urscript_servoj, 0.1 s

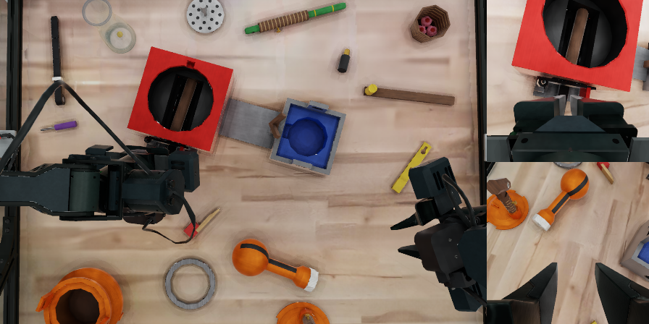R joints 21 56 52 -50 0 1, -84 -213 210, -18 57 -80, 95 31 0, 28. L joints -2 92 51 -34 -19 93, 41 149 63, 32 -29 -90, -8 -96 28, 6. Camera -4 4 865, 4 1 -100, -1 -100 -1
servoj([0.3585, 0.9705, 0.9138, -0.8801, 0.0055, 0.0134]) # right
rq_move(166) # right
servoj([-0.0275, 1.5997, 0.8832, -0.5978, -0.3365, 1.6212]) # left
rq_move(237) # left

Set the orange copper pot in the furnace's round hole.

rq_move(167) # right
servoj([-0.0580, 1.5649, 0.9059, -0.6616, -0.3488, 1.5838]) # left
rq_move(238) # left
